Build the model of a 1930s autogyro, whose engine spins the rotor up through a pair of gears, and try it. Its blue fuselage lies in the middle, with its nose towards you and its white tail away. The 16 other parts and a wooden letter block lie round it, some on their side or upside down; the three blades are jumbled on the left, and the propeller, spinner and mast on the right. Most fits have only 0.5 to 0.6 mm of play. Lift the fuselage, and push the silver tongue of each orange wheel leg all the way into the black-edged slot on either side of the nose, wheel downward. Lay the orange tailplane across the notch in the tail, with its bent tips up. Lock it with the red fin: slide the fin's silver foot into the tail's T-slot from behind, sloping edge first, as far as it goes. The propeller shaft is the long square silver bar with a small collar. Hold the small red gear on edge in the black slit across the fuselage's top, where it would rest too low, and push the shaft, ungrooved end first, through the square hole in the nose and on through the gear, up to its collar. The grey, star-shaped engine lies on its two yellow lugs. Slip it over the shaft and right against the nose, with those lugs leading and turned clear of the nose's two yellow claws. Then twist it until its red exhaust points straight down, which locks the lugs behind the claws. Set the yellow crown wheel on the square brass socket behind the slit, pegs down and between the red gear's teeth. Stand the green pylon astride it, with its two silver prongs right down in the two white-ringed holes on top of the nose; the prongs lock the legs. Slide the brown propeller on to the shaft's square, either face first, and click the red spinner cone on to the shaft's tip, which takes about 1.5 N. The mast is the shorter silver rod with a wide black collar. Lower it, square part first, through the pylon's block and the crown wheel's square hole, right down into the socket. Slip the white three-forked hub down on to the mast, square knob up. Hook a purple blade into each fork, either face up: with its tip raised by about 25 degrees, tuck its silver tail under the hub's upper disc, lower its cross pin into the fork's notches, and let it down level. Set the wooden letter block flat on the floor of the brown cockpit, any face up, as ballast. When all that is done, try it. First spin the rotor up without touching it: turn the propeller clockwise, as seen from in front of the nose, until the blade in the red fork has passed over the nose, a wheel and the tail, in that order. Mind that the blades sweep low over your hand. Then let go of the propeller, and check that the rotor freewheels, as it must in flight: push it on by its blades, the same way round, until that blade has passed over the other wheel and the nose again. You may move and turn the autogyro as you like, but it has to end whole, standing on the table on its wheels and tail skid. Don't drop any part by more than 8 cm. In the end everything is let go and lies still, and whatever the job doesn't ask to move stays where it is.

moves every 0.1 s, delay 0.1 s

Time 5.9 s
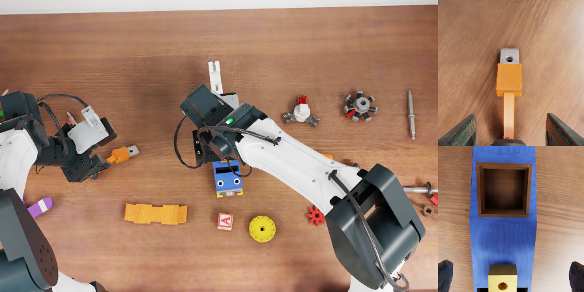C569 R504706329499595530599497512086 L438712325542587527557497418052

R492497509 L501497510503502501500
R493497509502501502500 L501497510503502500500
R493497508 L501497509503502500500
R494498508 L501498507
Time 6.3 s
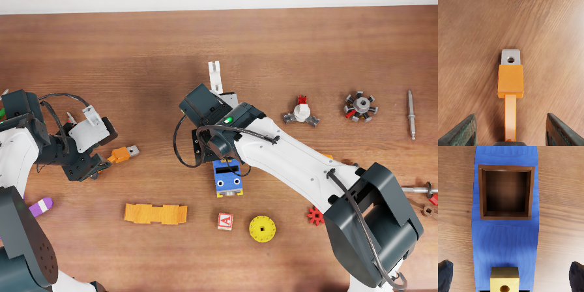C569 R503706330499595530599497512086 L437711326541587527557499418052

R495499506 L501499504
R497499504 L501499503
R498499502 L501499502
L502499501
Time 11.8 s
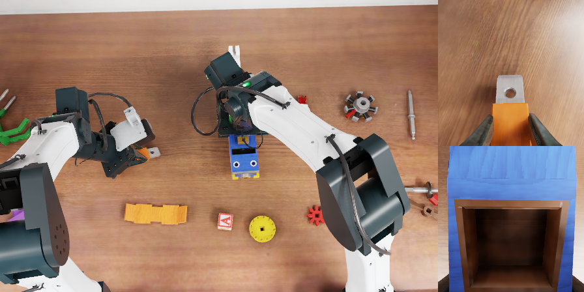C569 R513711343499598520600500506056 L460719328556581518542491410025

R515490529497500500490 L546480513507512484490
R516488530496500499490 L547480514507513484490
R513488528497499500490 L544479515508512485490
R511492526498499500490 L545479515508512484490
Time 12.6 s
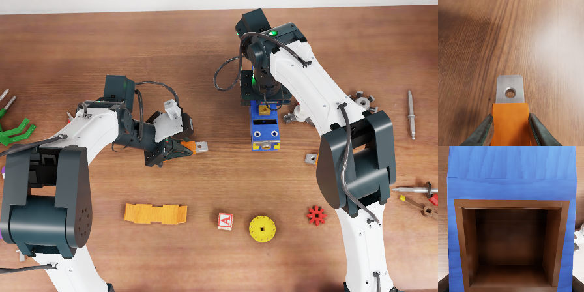C569 R524709358500600508600500501056 L488714330577563504516486402025

R497497504 L533481511507508488490
R497497504 L528482511506506490490
R497497504 L522483510505505491490
R497497504 L519484510504503493490
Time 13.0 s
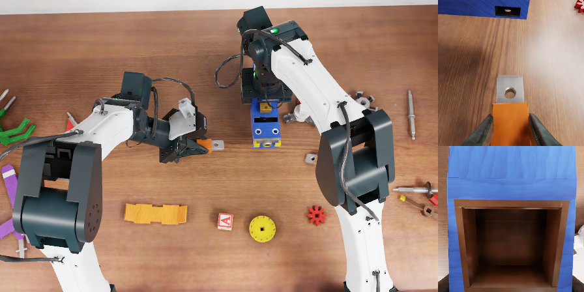C569 R524709358500600508600500502056 L495713331581558500509488401025

R497497503 L517485510504502494490
R498498502 L517486510504501495490
L517486510504501495490
L516487509503501496490
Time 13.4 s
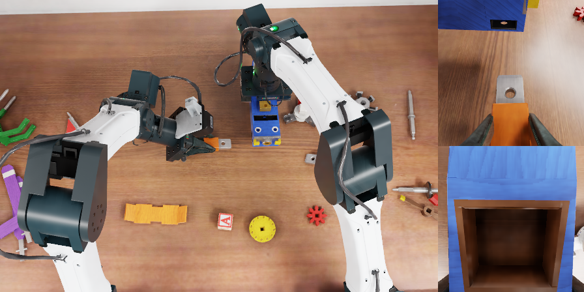C569 R524708359500600508600500502056 L498712332583556500507489401025

L515488507503501496490
L513488508503501496490
L509489508503501496490
L507489507503501497490
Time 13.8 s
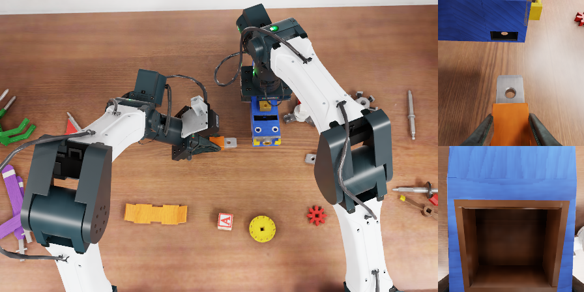C569 R524708359500600508600499502056 L501712332583556500507489401025

L507489508503501497490
L507489508503501496490
L507489508504501496490
L506490506503501497490
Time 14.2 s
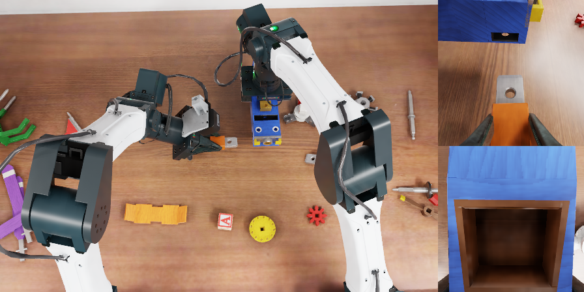C569 R524708359501600509600499502056 L502711333584555501507490401025

L504492503502501498490
L502495502
L500497501
hold
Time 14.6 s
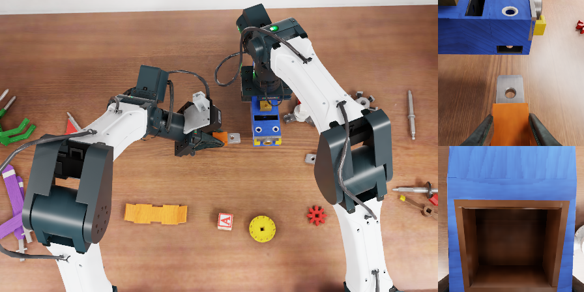C569 R524708359501600509600499502056 L503710334584554501506491401025

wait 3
L503499500
L506499500501500499490
L508499500502501499490
L509499500
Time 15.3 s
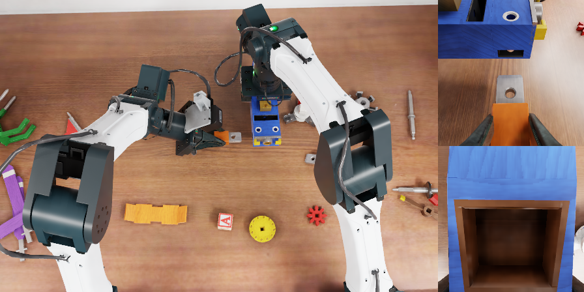C569 R524708359501600509600499502056 L504709334585553501506493400025

L509500499501500499490
L509500500501500498490
L506502498
L503503496
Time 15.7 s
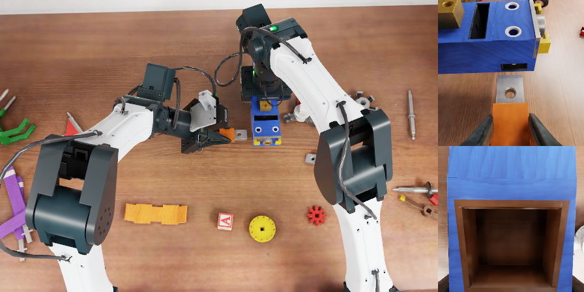C569 R524708359501600509600499502056 L507708335586551502505496400025

L501504496
L500504496
L500504496
L500505496
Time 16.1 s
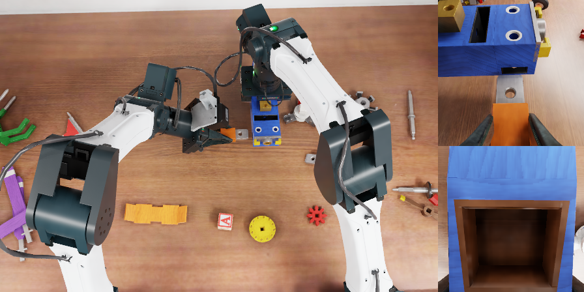C569 R524708359501600509600499502056 L507708335586551502505496400025

L500505495
L500504496
L499503497
hold
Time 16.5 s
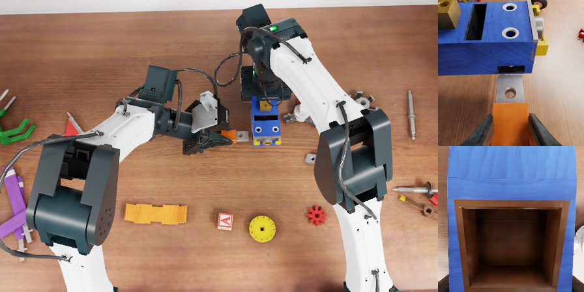C569 R524708359501600509600499502056 L508709334586551501505495400025

hold
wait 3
L503500500
L506500500
L507500500
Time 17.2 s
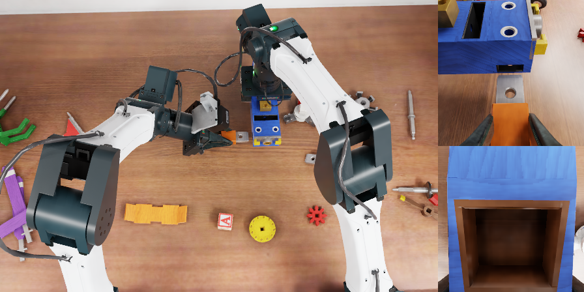C569 R524708359501600509600499502056 L508709334586551501505494400025

L505501500
L501501500
hold
hold
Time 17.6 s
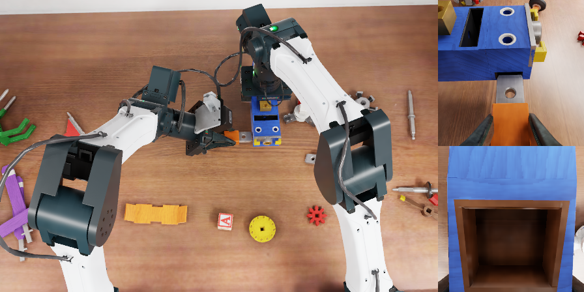C569 R524708359501600509600499502056 L509708334586551501505494400025

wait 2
L502501501
L503501501
L503501501
L502502501
L500502501
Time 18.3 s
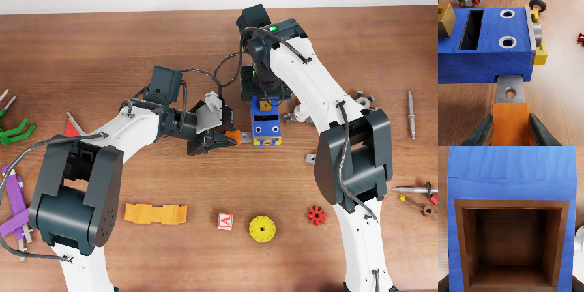C569 R524708359501600509600499502056 L510708334586551501505494400025

hold
L502501501
L504502501
L504501501
L503501500
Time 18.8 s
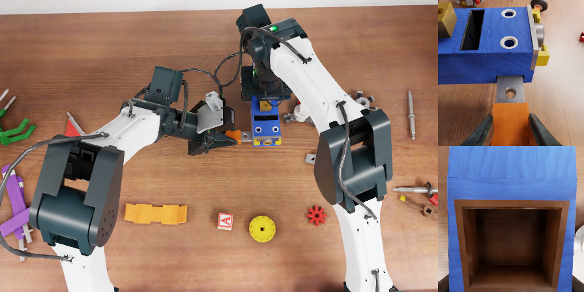C569 R524708359501600509600499502056 L510709334586551501505494400025

hold
hold
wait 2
L505500501
L509500501
